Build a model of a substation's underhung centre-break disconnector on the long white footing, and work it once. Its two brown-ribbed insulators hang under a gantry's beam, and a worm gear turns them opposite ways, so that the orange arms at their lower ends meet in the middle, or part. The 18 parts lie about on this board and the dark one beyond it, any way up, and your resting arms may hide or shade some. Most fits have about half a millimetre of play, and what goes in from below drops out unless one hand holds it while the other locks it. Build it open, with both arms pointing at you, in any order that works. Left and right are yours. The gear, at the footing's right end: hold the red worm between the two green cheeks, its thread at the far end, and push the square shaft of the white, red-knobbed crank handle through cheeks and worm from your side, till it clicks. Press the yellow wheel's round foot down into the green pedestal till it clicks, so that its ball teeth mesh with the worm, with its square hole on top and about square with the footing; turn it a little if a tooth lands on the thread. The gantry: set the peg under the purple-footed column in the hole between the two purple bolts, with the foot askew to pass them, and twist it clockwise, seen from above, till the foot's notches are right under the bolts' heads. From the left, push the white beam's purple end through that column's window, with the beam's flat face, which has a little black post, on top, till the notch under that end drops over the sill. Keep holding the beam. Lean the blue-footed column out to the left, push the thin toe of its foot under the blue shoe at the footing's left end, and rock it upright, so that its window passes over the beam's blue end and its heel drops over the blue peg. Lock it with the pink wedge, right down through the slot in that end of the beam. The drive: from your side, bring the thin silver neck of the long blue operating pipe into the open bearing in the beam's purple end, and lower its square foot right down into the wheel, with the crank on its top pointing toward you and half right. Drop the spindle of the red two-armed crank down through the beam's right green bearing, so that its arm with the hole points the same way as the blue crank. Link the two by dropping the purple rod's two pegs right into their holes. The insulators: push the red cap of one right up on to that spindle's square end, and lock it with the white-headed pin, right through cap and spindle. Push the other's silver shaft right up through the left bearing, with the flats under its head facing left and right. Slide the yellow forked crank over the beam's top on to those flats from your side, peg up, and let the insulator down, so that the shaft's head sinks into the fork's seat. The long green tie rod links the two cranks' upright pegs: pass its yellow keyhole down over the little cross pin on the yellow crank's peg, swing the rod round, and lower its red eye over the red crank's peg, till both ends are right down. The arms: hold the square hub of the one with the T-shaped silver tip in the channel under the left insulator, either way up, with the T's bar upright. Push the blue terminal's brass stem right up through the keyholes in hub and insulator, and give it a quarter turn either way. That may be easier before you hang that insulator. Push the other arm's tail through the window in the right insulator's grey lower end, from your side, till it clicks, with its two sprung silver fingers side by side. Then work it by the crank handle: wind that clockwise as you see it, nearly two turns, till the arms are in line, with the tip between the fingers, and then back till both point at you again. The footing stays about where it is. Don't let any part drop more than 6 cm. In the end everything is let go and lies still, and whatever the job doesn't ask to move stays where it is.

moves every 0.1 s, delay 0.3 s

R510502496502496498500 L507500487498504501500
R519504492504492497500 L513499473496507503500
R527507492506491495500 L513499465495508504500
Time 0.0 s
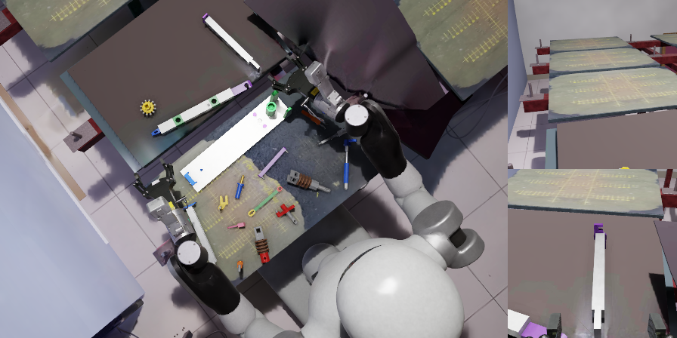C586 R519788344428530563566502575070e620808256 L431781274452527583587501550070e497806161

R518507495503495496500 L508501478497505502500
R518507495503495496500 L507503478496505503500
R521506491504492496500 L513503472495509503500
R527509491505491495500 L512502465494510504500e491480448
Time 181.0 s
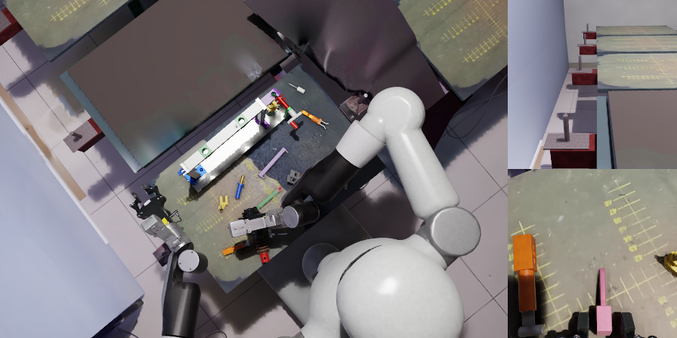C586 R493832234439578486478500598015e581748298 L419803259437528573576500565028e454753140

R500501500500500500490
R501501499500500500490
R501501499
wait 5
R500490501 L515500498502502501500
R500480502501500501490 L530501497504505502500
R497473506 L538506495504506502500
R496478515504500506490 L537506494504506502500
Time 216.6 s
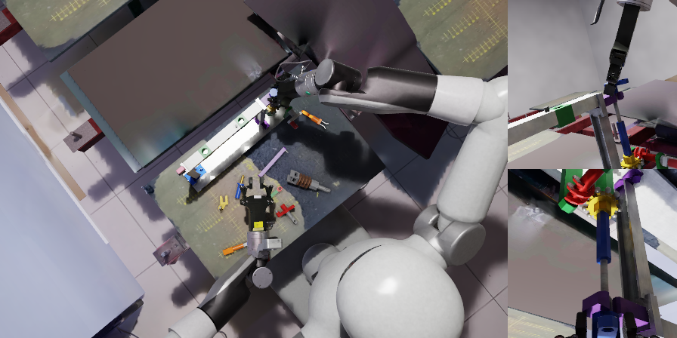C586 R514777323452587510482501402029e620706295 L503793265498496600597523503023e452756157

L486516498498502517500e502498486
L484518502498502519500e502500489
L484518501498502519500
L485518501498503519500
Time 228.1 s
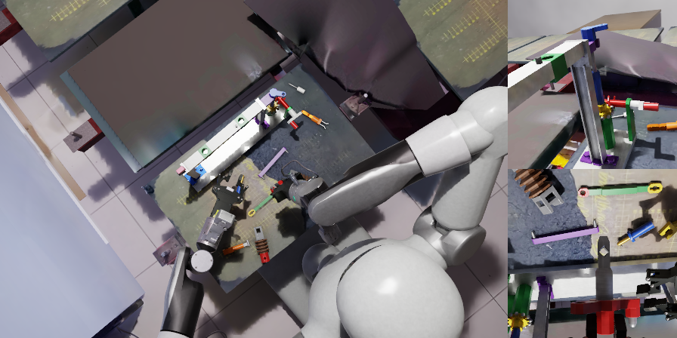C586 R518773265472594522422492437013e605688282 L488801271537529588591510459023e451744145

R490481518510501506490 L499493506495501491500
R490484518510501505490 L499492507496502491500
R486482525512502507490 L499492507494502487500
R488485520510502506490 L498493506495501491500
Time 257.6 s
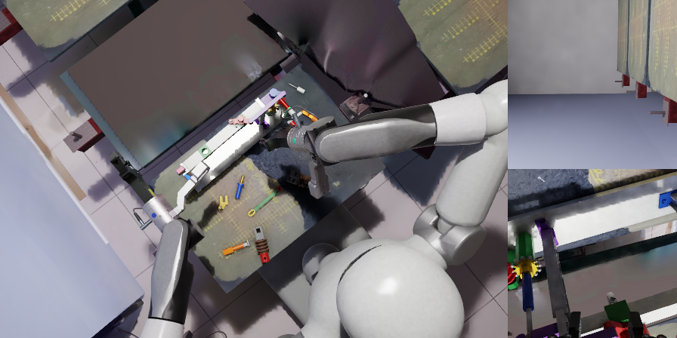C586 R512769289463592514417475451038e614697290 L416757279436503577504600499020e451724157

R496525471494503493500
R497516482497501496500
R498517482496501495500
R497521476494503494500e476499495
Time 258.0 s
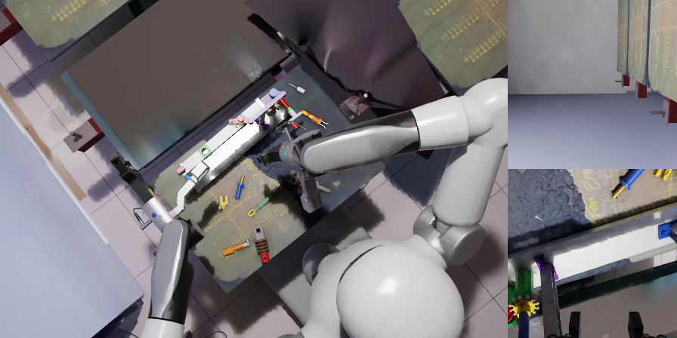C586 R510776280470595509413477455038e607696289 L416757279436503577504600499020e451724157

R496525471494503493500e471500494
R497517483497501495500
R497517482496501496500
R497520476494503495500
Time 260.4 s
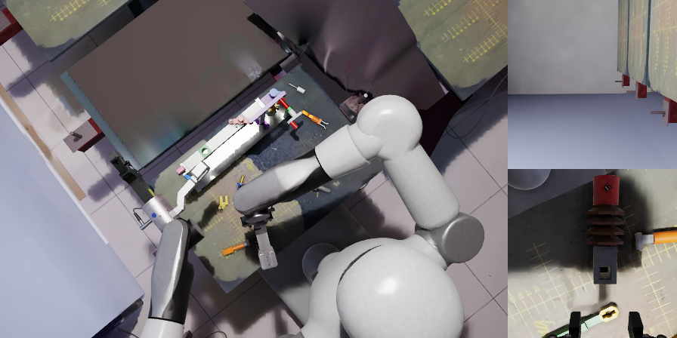C586 R504813236504597477403498476038e566716284 L416757279436503577504600499020e451724157

R499504496
R500502497e499507502
Re501506504
hold
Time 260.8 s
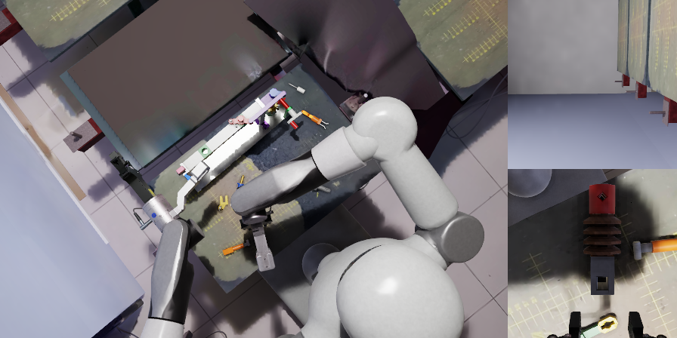C586 R504815234506597475403500477038e564718284 L416757279436503577504600499020e451724157

hold
hold
hold
R501514497
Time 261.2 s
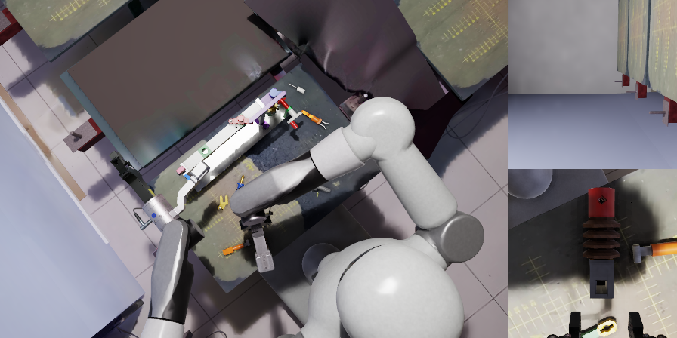C586 R504815233506597475403500477038e564720284 L416757279436503577504600499020e451724157

R502525494499500501500
R504527493
R504520494
R502516495e498520504
R501514496e499521505
R502512494
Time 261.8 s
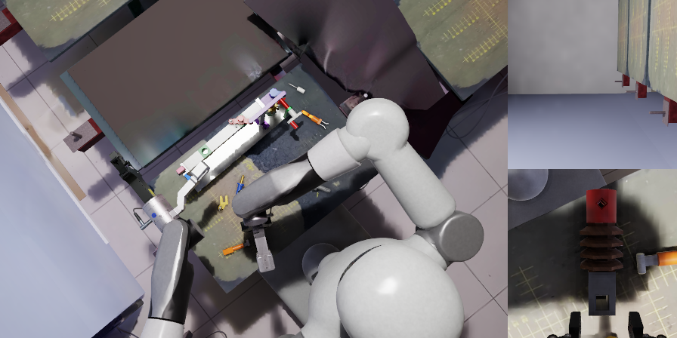C586 R504824231505596474403499477038e563724285 L416757279436503577504600499020e451724157

R501508497
R500507498
R500508498
R501509498e500514502
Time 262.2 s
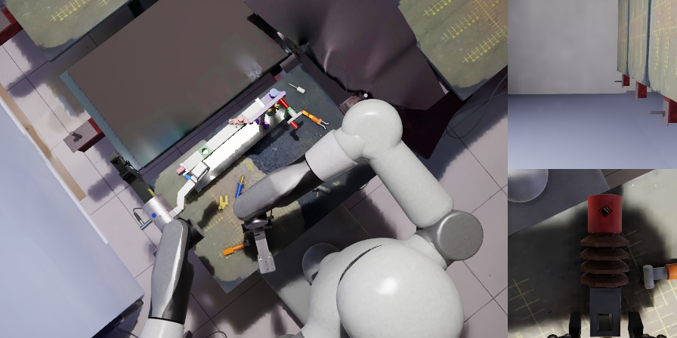C586 R505828230505596474403499477038e562730285 L416757279436503577504600499020e451724157

R501508498e501516503
R501505496
R500502498
R500501500
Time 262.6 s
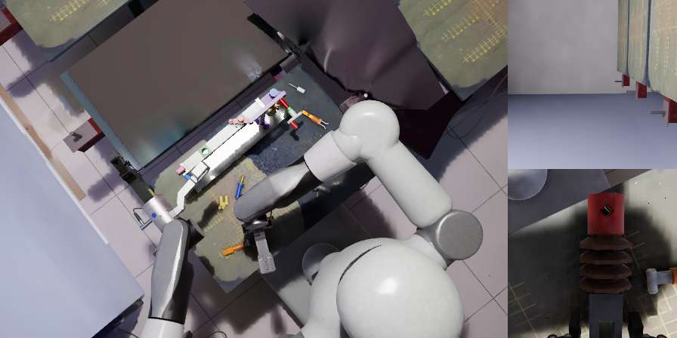C586 R505831229505597475403499477038e562733285 L416757279436503577504600499020e451724157

R500501500500500500462
R500501500500500500462
R499500500500500500475
R499500500500500500478
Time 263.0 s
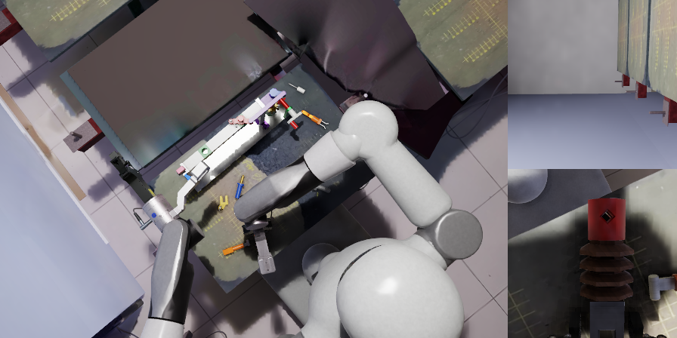C586 R505832229505596474403499477026e562735286 L416757279436503577504600499020e451724157

R500500500500500500478
R500500499500499500478
hold
hold
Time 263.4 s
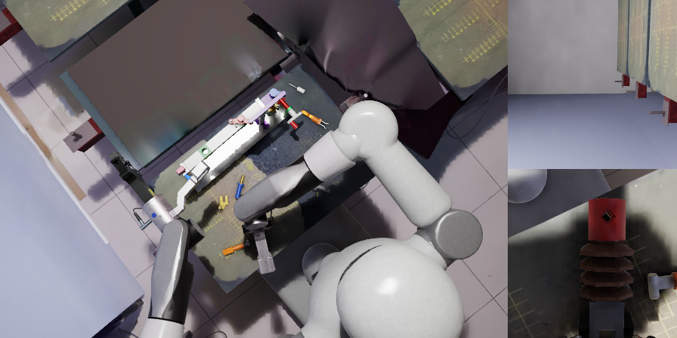C586 R505832229505597474403499477024e562735286 L416757279436503577504600499020e451724157

hold
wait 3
R500487501 L512495498499507504533
R500473501 L525489496498513507533
R498465509500497507490 L527487493497514508523
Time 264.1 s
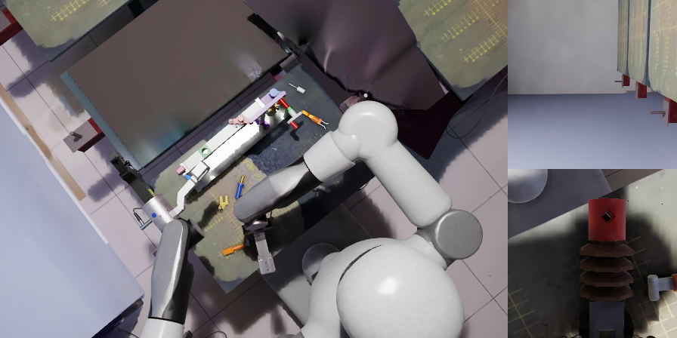C586 R505832229505596474403499476024e562733286 L416757279436503577504600499020e451723156

R498465516501494513490 L526485494498514508506e504503470
R499476514501496510490 L516490495499509505500e502510477
R498476514501495511490e525489514 L516490494499510505500
R499471517501493514490 L525489495497514507500
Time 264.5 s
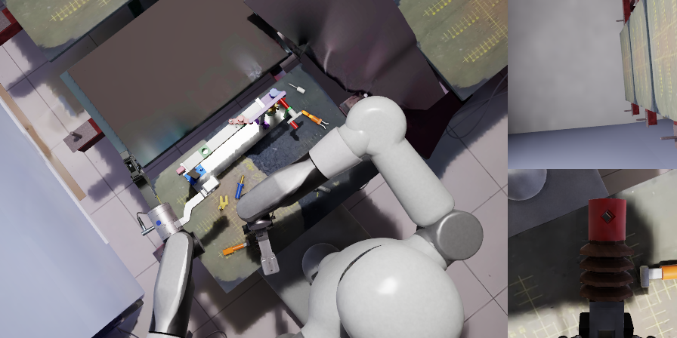C586 R505821232499597475404491472024e567728289 L428752278453500588491599495052e453722148

R499478513500496510490 L515491495498508505500
R499478514501495510490 L515489495499509506500e504512482
R499473516501493513490 L525488495498514508500e505516477
R499478514501496510490 L514492494499508504500
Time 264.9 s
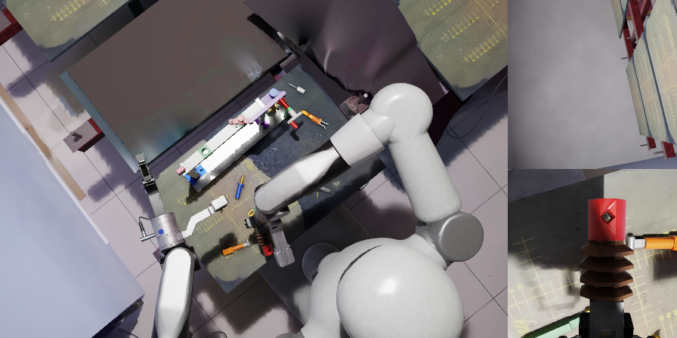C586 R505812237486596475409478465024e578723295 L435748276466499594483598495052e454725139

R499478514501496510490 L515492496499509504500
R499472516501493513490 L525488496498514507500
R499478514500496510490 L514490495499508505500
R499478513500496510490e527503507 L514489495499508506500
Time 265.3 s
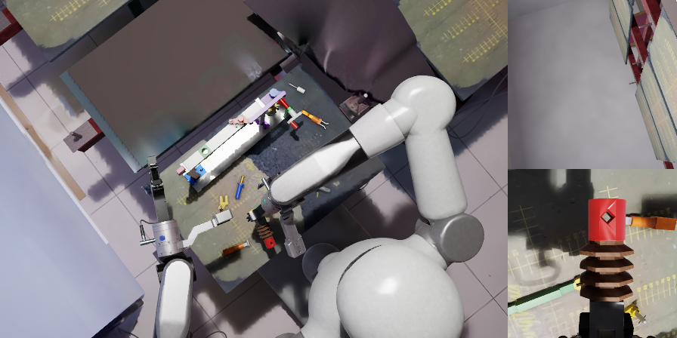C586 R504803242474593475417465456024e588720298 L444745275483500599473596496052e456728133

R499472516501493514490 L525489495497514508500
R499479512500496510490 L515490496499509505500
R500479513500496509490 L514488496499508506500e501505496
R499472515501493513490 L524487495498513508500
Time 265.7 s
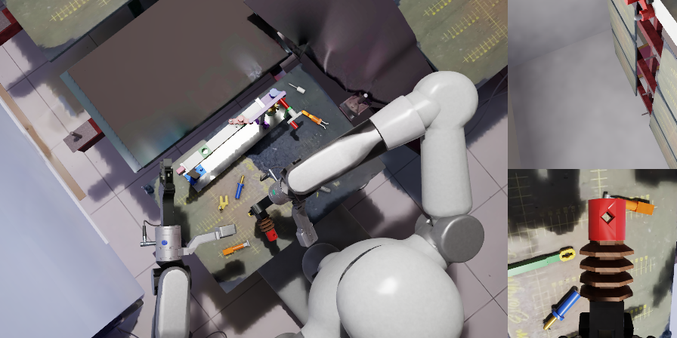C586 R504793248461588473429452448024e599720301 L454741273501503600463593498052e457729129

R499478514501496510490 L515490497499509505500
R500478513501496510490 L514490497499509505500
R499472515501493514490 L524487495498514508500
R499478514500496510490 L516489497499509506500
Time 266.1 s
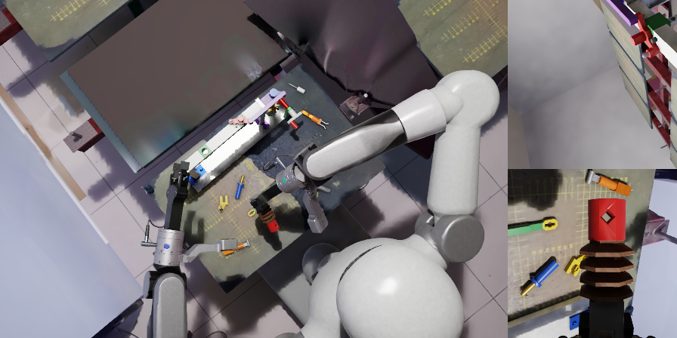C586 R504785253451582470440444443024e610721302 L461737271514505599456590501052e458729128

R500479514500496509490 L516488497499509506500
R499471516501493513490 L525488495498514508500
R499479514500496510490e517512500 L517488497499509506500
R500480514500496510490e516513500 L516489497499509506500
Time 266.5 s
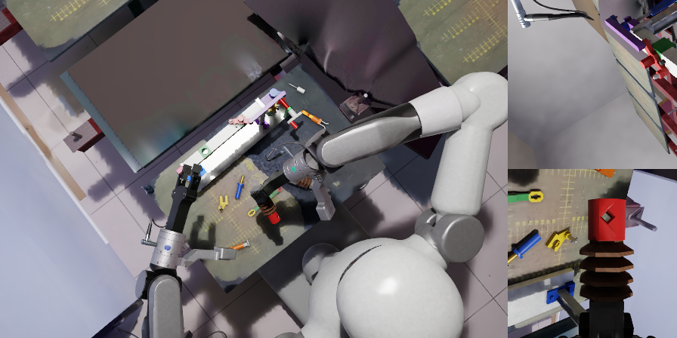C586 R504776258442574466456436437024e618723302 L469734269529511595449586506052e458728129

R500474516500493513490 L525488495498514507500
R499479515500497509490 L517489498499510505500
R500482513500497508490 L515490498499508505500
R500479511500495510490 L518491496498510506500
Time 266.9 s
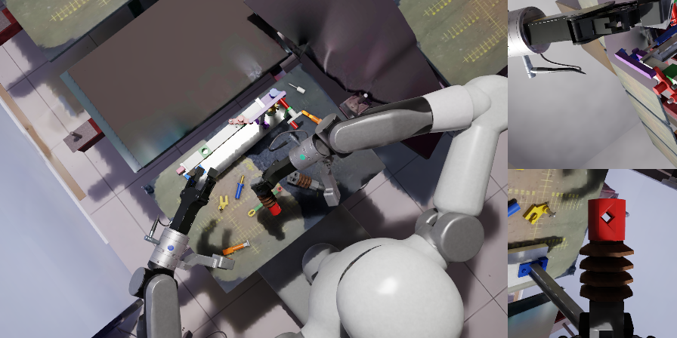C586 R503765264434564461474431433024e624726302 L478730267544516588443581514052e457725131

R499480514500496510490 L519489497498510507500
R500489508500498506490 L510493499499505504500
R500491507499498504490 L508494499500505503500e498500506
R500489506500497505490 L509495498500506503500e498500507
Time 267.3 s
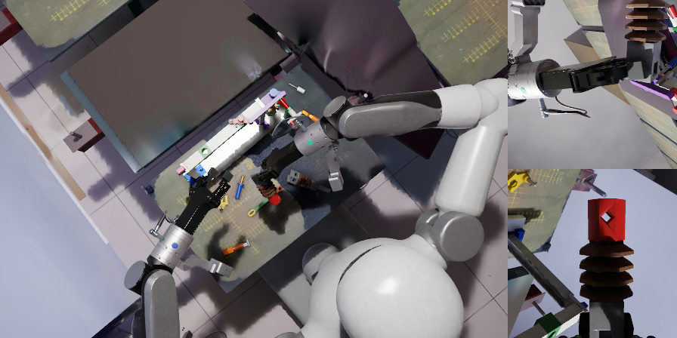C586 R503758268429555457487429431024e628729302 L485727266554523581439577519052e457721135

R500489508500498505490 L509496499499505502500
R500491506500499504490 L508497499499504502500
R500492505500499504490 L507496499500503502500
R500492504500498504490 L506496499500503502500
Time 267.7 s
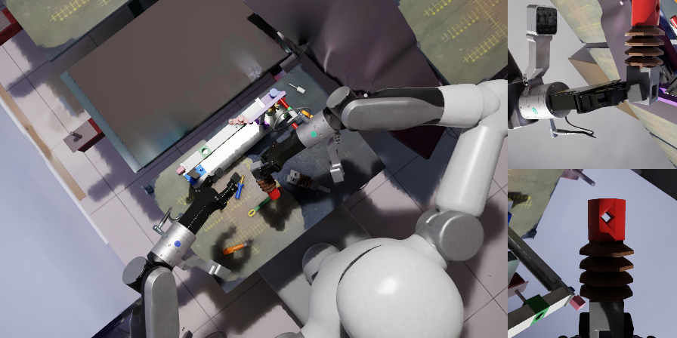C586 R503754271427551454494429430024e629730302 L489725265558525577437574523052e456720137

R500493505499499503490 L506496499499504502500
R500493505499499503490 L506495499499504502500
R500495503 L504496500
R500498502 L502498500
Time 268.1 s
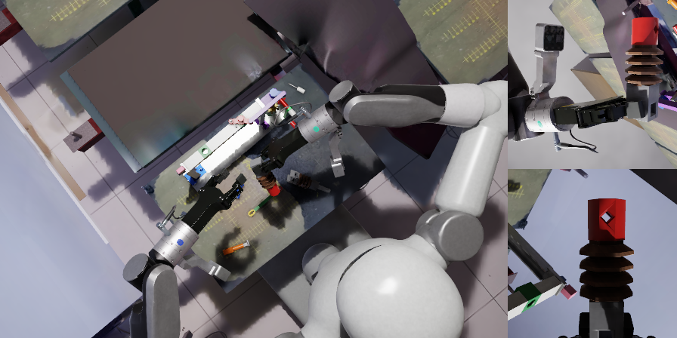C586 R503751272425547453499429430024e630731301 L491724265561528574437573525052e456718139

hold
hold
hold
L492501488
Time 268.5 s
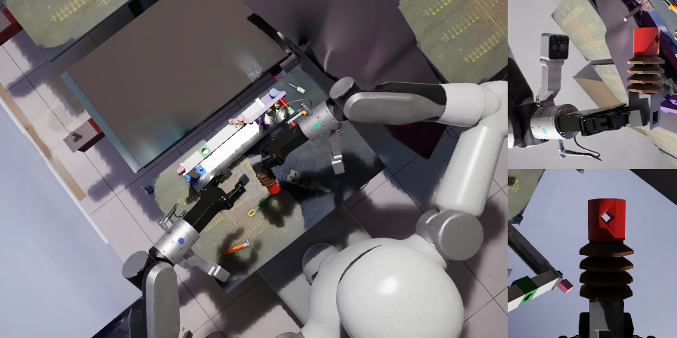C586 R503750273425546452501428430024e630731301 L492723265562529573436572526052e456718138

L484504475
L479504471
L494515483
L507527494
L514536496
L508523497
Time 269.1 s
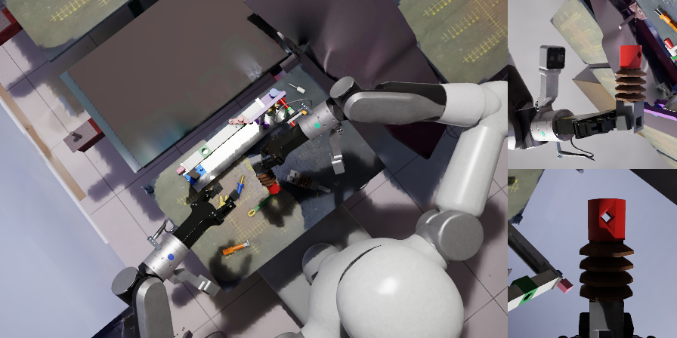C586 R503750273425546452501428430024e630731301 L487726256562528573435572527052e457723133

L512521502
L516526507
L521534507
L514523505
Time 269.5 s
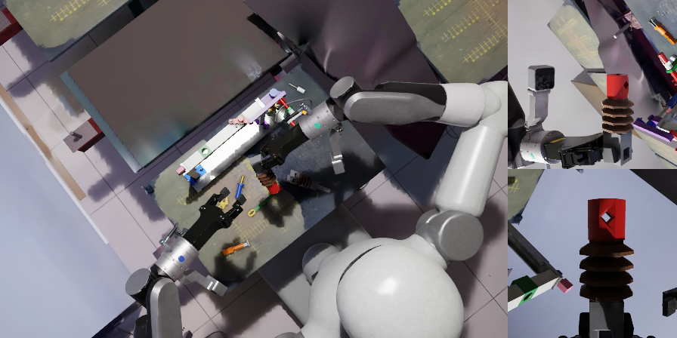C586 R503750273425546452501428430024e630731301 L491736256562528573436572527052e457726130

L515522506
L518524511
L521527510498502500500
L517522507
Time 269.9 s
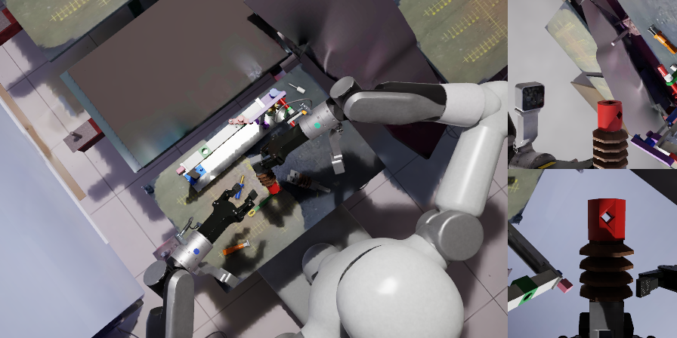C586 R503750273425546452501428430024e630731301 L497745259562528574436572527052e456727133

L514516507e495504511
L512513508e495504511
L510509508
L508508506
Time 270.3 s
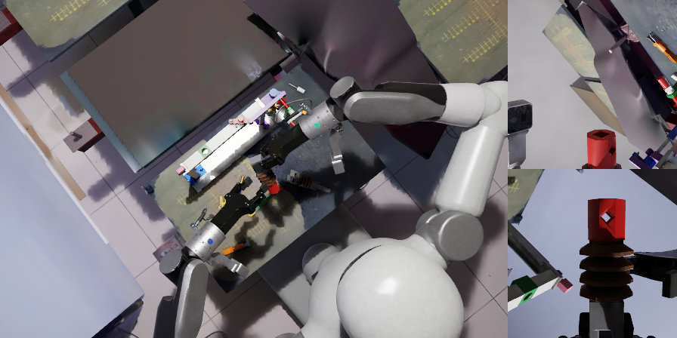C586 R503750273425546452501428430024e630731301 L504754263563529572436572527052e455726137

L507505505
L506504504
L506504505
L506504505
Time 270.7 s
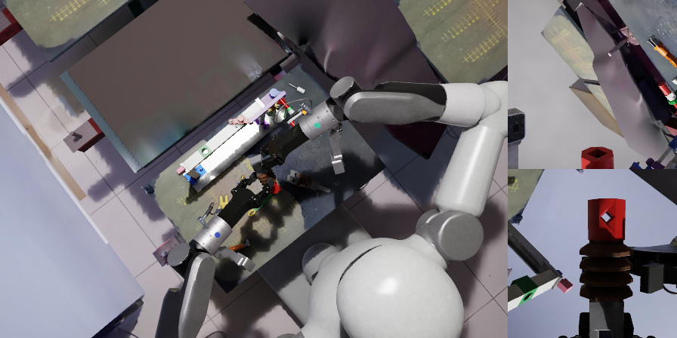C586 R503750273425546452501428430024e630731301 L507756265563529572436572527052e453727141

L506504505
L504503504
L502502502
hold
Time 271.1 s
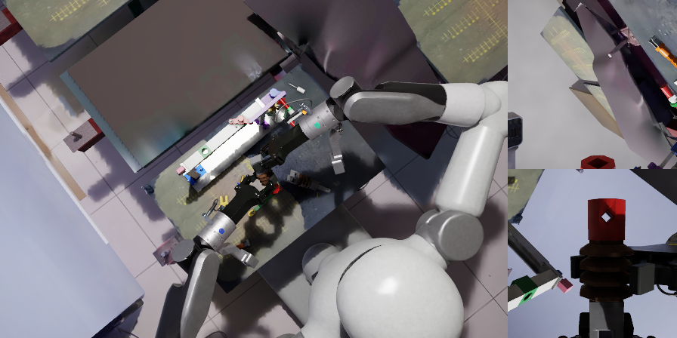C586 R503750273425546452501428430024e630731301 L509757267563529572436572527052e453726143

hold
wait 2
L500500500500500500460
L500500500500500500460
L500500500500500500460
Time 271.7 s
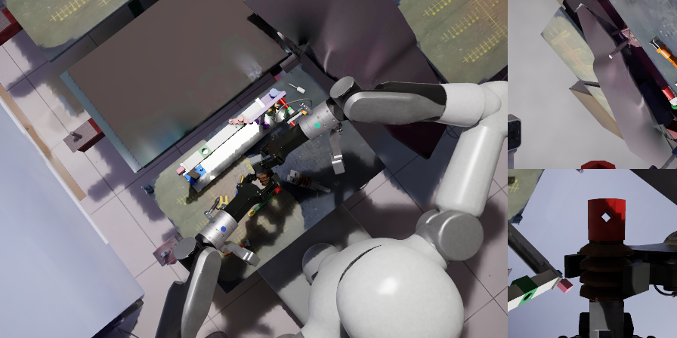C586 R503750273425546452501428430024e630731301 L510758268563529572436572527052e453726144

L500500500500500500463
L500500500500500500463
L500500500500500500463
hold
